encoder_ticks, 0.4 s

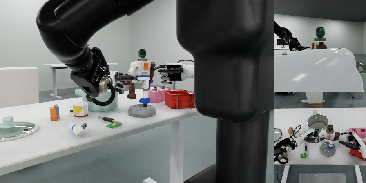R joints 8 -31 42 103 -66 -26 10, 371 -95 180, 23 91 34, 97 -24 0, 44, tips -68 127 182, -65 184 195, -65 125 142, -84 131 131, -103 137 119. L joints -46 28 -8 -74 36 7 -30, 393 8 157, -18 -97 17, 98 -18 0, 19, tips 38 115 195, 42 169 209, 45 124 155, 66 127 146, 87 134 139. Camera -271 556 254, 75 -64 -18, -65 -76 0
2135,1691,2525,3217,1293,1758,2162,44,-68,127,182,-65,184,195,-65,125,142,-84,131,131,-103,137,119,1523,2372,1960,1202,2460,2131,1706,19,38,115,195,42,169,209,45,124,155,66,127,146,87,134,139

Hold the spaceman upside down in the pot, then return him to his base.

2135,1691,2525,3217,1293,1758,2162,49,-68,128,182,-65,184,195,-65,125,142,-84,131,131,-103,137,119,1536,2347,1965,1248,2468,2121,1681,0,38,116,195,42,169,209,45,124,155,66,127,146,87,134,139
